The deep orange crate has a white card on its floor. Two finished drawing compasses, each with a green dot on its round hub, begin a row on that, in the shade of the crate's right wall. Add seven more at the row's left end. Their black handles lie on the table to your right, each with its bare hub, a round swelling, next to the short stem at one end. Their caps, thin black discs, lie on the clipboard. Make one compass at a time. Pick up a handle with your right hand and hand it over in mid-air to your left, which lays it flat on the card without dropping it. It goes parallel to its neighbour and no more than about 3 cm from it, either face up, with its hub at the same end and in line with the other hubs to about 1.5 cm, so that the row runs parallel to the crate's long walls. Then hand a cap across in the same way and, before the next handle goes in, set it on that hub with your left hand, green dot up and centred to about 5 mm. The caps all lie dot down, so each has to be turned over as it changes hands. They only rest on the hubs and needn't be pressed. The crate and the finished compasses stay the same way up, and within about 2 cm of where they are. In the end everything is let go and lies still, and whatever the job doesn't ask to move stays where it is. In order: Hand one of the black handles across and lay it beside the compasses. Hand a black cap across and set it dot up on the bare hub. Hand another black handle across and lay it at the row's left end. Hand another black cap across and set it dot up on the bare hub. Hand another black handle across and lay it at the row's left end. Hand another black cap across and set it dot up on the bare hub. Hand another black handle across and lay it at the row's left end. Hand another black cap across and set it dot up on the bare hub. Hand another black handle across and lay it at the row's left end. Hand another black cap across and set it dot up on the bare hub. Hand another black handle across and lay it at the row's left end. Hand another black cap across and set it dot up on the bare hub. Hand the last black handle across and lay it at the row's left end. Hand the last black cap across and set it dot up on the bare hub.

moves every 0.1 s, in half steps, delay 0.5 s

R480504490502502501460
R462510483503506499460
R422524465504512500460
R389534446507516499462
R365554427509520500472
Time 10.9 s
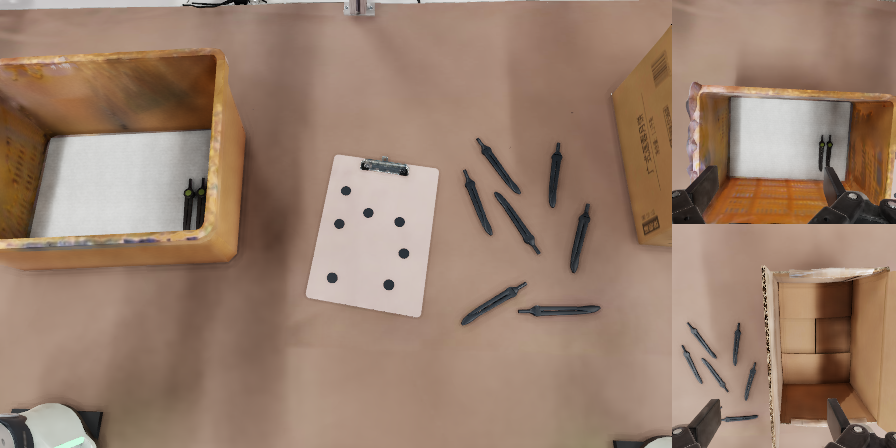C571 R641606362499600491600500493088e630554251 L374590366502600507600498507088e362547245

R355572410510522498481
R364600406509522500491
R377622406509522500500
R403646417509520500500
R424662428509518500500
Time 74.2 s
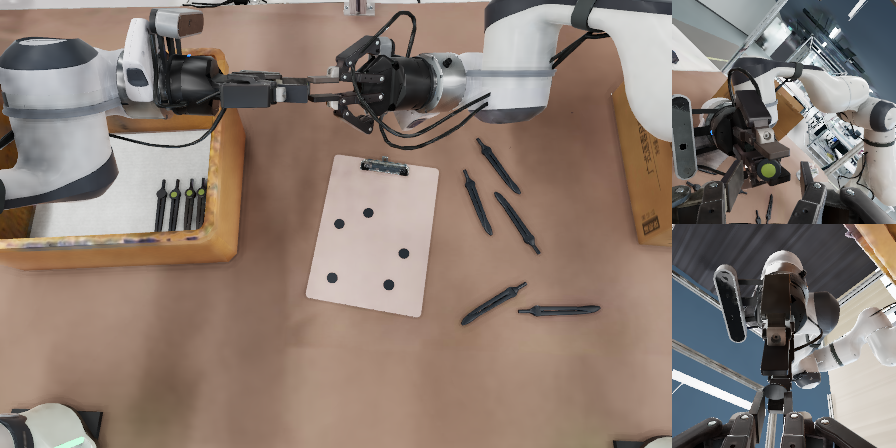C571 R485624339416457467492570429020e609591283 L485625340600509497504430429037e375551254

R501504503 L503498499498502499480
R501504503 L503498499498502499480
R501504503
R501504503
R501504503
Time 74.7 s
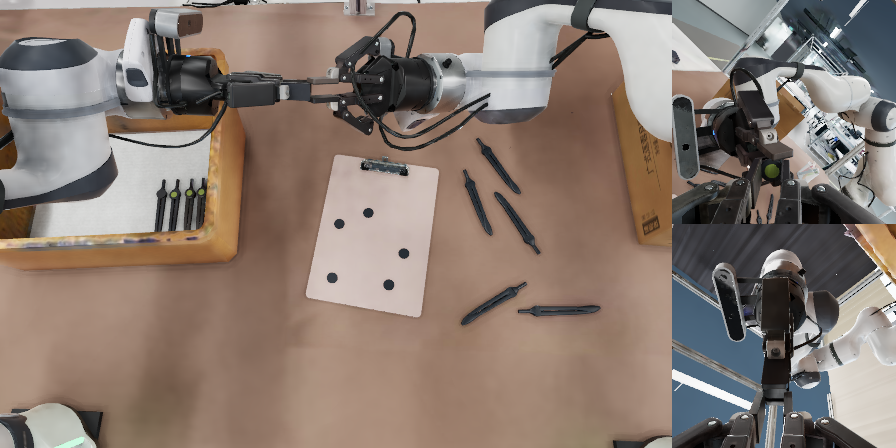C571 R485624339416457466493570429020e609591283 L485626341600509498505429429020e375551254

R501504503
R501504503
R501504503
R501504503 L503496499
R501502503 L503496499
L503496499
L503496499
L501496498
L501496498
L501496498
hold
R499504502
R499504502
R499504502
R499506502499502502518
R499508502499502502518
R499508502499502502518
R498502499499500502511 L497506505
R512502504 L470512510502494505490
R528508507501500503500 L446512509503494508490
R545522505508502488500 L415510508508496520490
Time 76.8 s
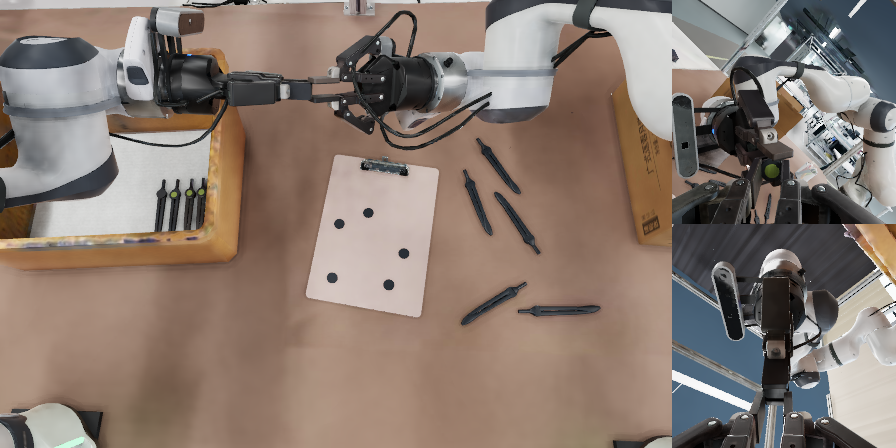C571 R486624339416458467493570429026e609591283 L486624340600507496502429430020e375551254

R559534499514504476500 L390506505514496530490
R572548487529504456500 L353498502525500548490
R577556476539506441500 L327496500534502562490
R583562470548502428500 L306490498537504573490
R585564465553500422500 L296488495540508576490
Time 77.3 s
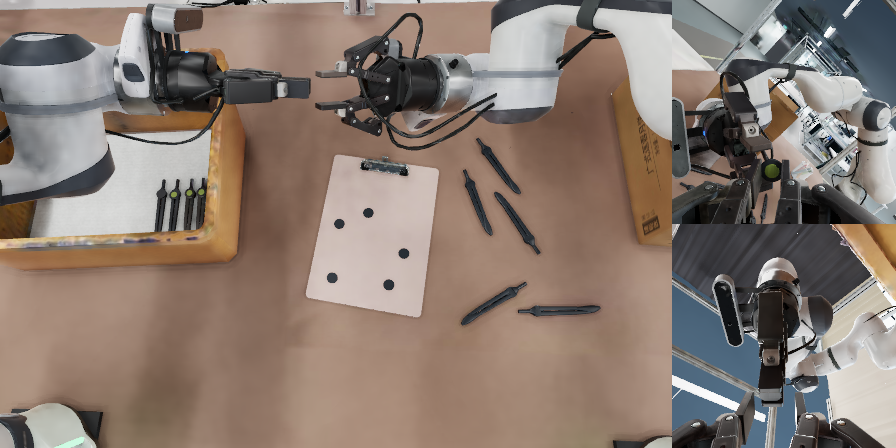C571 R489628341414461468494570429038e610589282 L482624341599509495503430429020e373550252

R587570461556494421500 L293490493539512578490
R586576459556490421500 L294492494539516578490
R585580456553484422500 L298508496536522579490
R584584455552482421500 L304520497532528579490
R587582452549482422500 L324558498525534575490
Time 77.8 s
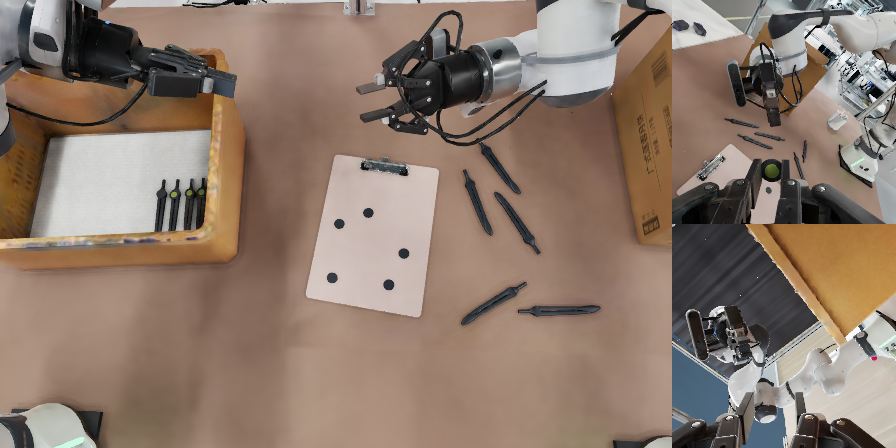C571 R507643343406507467524582449038e614576273 L448623342585552493522454414020e365546238

R592580452547482421500 L341592500519536573490
R597574446544482422500 L387640501512534560490
R602572444544480422500 L426674500509532549490
R606570442543476423500 L468702502506528537490
R606570442543474423500 L491714500506524528490
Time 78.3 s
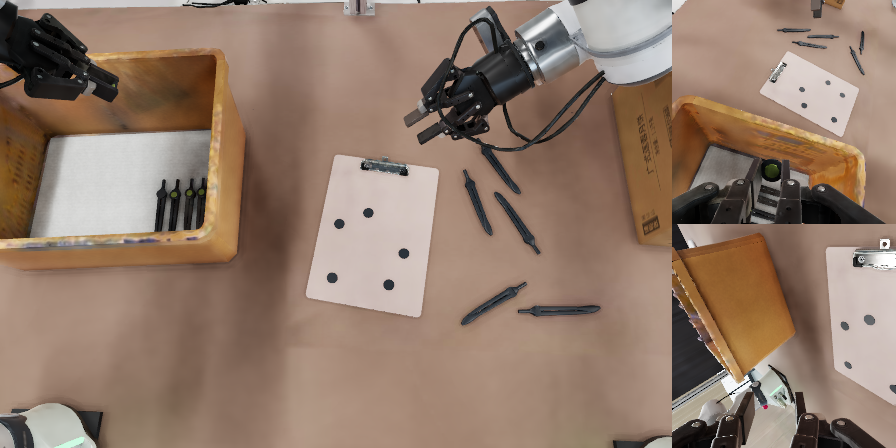C571 R525658340424558471565573477038e613562260 L412625342549587499525485404020e361544227

R600590445538468430500 L502716501504522522490
R592610451532466433500 L504712500503520520490
R559634463522472453500 L506702501503518520490
R529648479513480471500 L511694501502516519490
R502640492505488487500 L513668500502512514490
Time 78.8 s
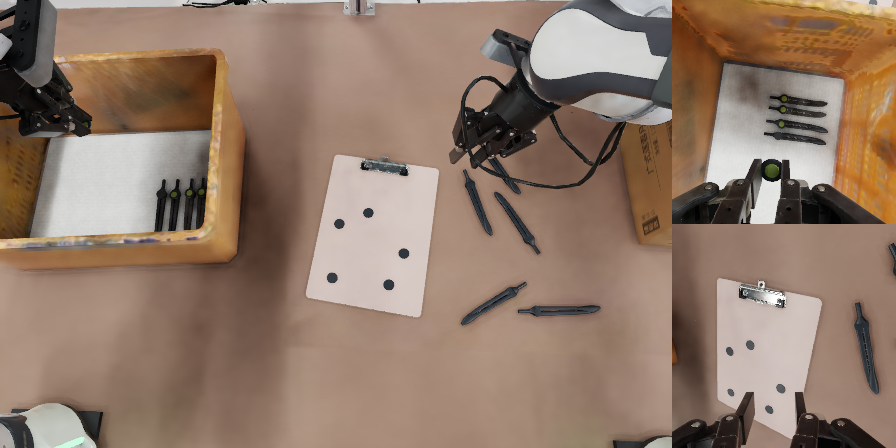C571 R551675333473596490596528506038e611554247 L396657342515599499512497401020e363545235

R487630503501492494500 L515648501502510510490
R480606508500494496500 L511616501502506505490
R475586510502494496500 L508592502
R471560508501494498500 L504562505
R469542509 L504542506
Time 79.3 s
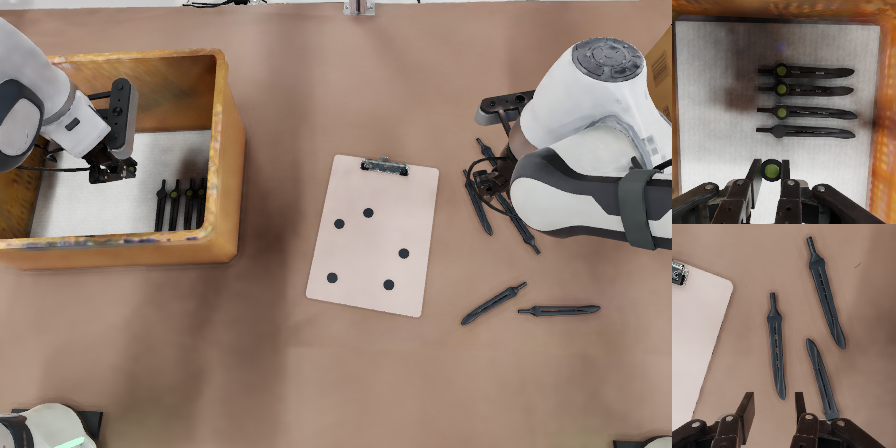C571 R564697327499600499598501520038e608555247 L396692341501600499504499400020e367550253

R469530509 L504530506
R470526510 L504524505
R470522510 L505520503
R470520510 L505518503
R470518510 L503514504
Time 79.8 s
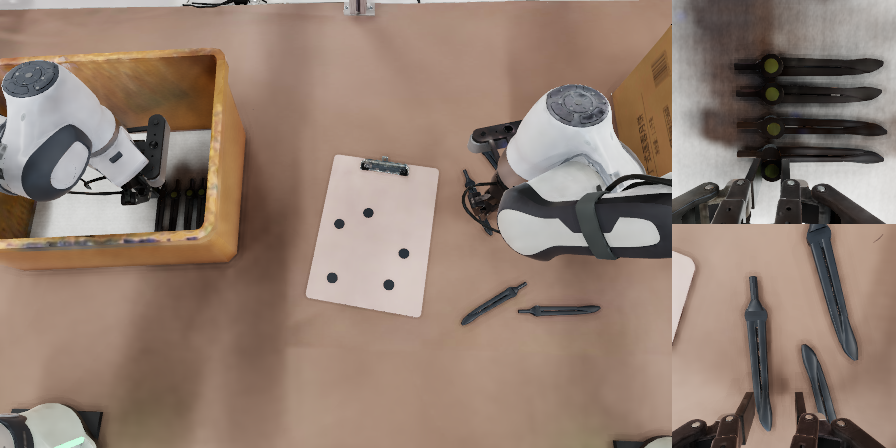C571 R565710326500600499598501521038e604560254 L397706341500600499503499400020e370556264

R470516510 L503512504
R471516508 L503510504
R471516508 L503510504
R472514506 L501510503
R480512503 L502508501
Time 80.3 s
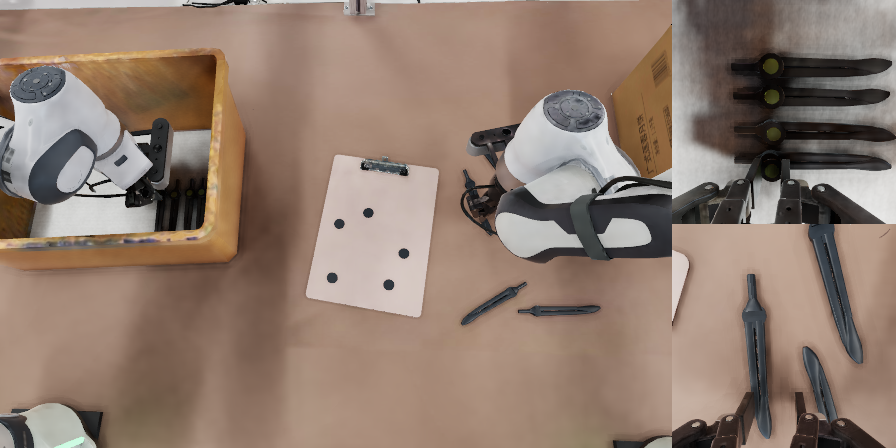C571 R565711326499600500598501521038e603561256 L397708341500600499503499400020e370557266

R488506501 L499504502
R496502500
hold
R502498496
R503496495
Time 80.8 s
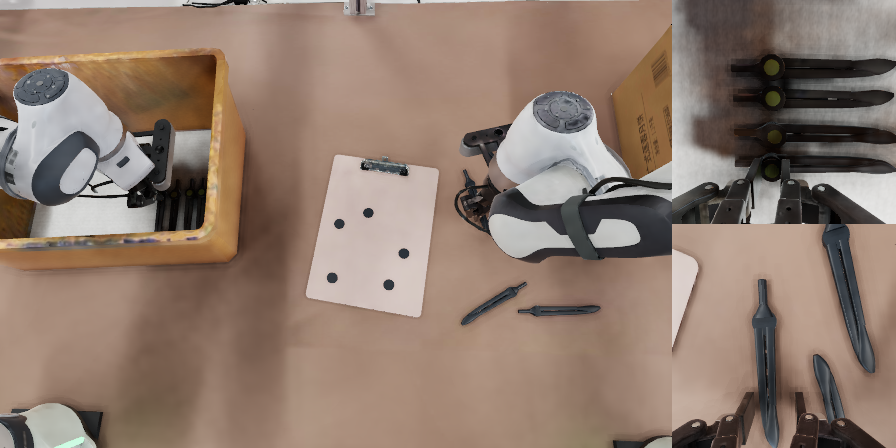C571 R562713327500600500597500523038e602562257 L397710341500600500502500400020e371558267

R503496495
R505496496
R505496496
R505496496
R505496496
R505496496
R505496496
R505496496
